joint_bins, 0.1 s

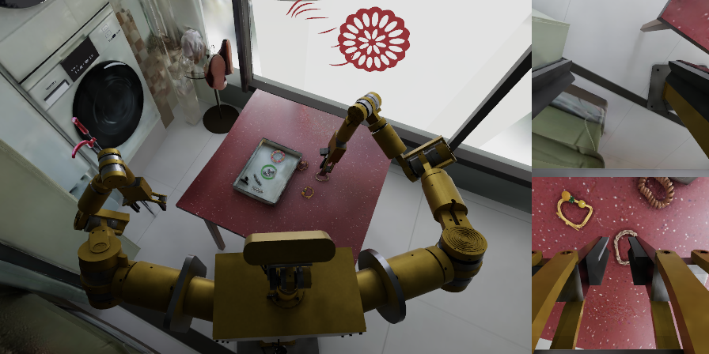R joints -24 65 52 -69 56 111 -39, 500 -221 87, 3 15 -99, 99 -16 0, 22. L joints 35 49 -63 -113 -77 135 -69, 346 485 91, -2 -1 -100, 1 -100 1, 91. Camera -160 41 1217, 49 -1 -87, -4 -100 -1

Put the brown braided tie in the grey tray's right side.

126 127 128 127 128 127 128 66 128 128 128 128 128 128 128 255
